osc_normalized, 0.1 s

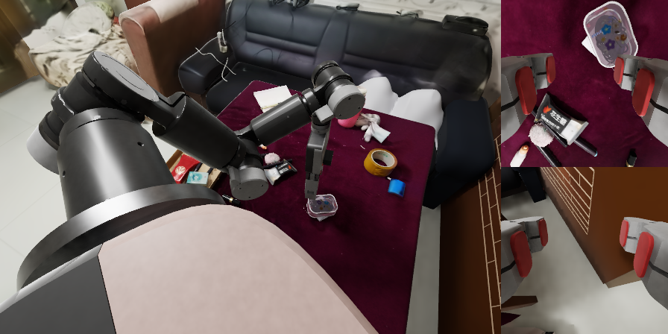R 538 -417 40, 75 -1 -66, -1 -100 1, 106. L 476 342 85, 13 -7 -99, -81 -58 -6, 88. Base. Head 58 52. Camera 42 66 776, 33 52 -79, 85 -53 0

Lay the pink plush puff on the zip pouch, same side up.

[0.000, 0.000, 0.000, 0.000, 0.000, 0.000, -1.00, 0.009, 0.115, -0.029, 0.035, 0.009, -0.126, -0.67, 0.000, 0.000, 0.000, 0.000, 0.000]
